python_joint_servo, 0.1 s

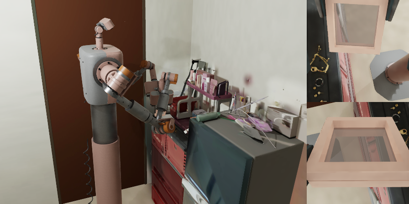R joints 139 -93 -122 -96 42 115 -22, 374 -27 168, 11 38 -92, 97 -23 2, 70. L joints -115 -91 128 -114 -52 100 36, 386 48 194, -12 -67 -73, -98 17 0, 78. Camera -337 -1654 877, 35 87 -34, 93 -38 0
right.servo_j([2.423, -1.630, -2.131, -1.673, 0.738, 2.003, -0.387])
right.gripper.move(0.070)
left.servo_j([-2.003, -1.587, 2.229, -1.989, -0.908, 1.754, 0.623])
left.gripper.move(0.078)

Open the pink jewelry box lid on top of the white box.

right.servo_j([2.465, -1.637, -2.142, -1.626, 0.797, 2.016, -0.405])
right.gripper.move(0.069)
left.servo_j([-1.984, -1.587, 2.279, -1.963, -0.882, 1.694, 0.629])
